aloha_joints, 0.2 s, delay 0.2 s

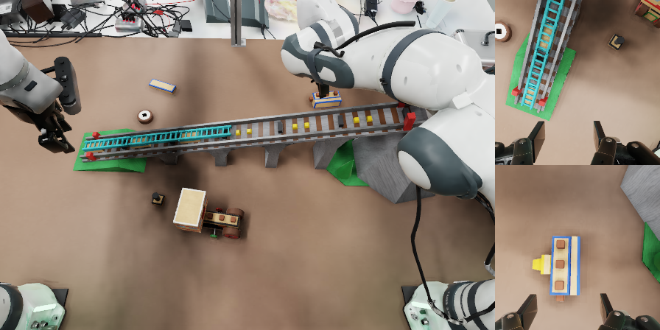R joints 45 50 -27 -75 6 116 104, 666 -267 97, 2 -28 -96, -99 -15 3, 72. L joints -6 -28 -14 -150 -7 122 55, 363 399 252, 0 0 -100, -94 -35 0, 57. Camera -1 -5 847, 45 -3 -89, 0 -100 3
[-0.109, -0.495, -0.238, -2.613, -0.125, 2.134, 0.966, 0.65, 0.793, 0.873, -0.475, -1.317, 0.097, 2.017, 1.810, 0.82]

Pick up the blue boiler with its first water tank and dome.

[-0.109, -0.495, -0.238, -2.613, -0.125, 2.134, 0.966, 0.65, 0.786, 0.875, -0.481, -1.304, 0.128, 2.030, 1.819, 0.82]
